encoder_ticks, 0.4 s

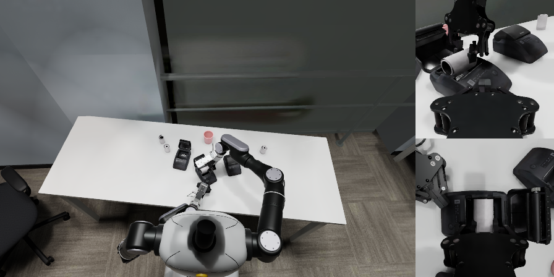R joints 83 14 -101 -59 20 3 62, 489 6 62, -6 34 -94, 83 54 14, 25. L joints 3 25 54 -104 -14 10 34, 410 1 41, 91 -32 -27, -37 -92 -14, 0. Camera -168 -1 1349, 56 1 -83, 6 -100 3
2988,2213,897,1377,2279,2086,2758,25,2079,2338,2658,863,1890,2166,2435,0

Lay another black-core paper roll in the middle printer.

2996,2188,857,1362,2254,2131,2729,0,2077,2337,2658,865,1889,2171,2434,0
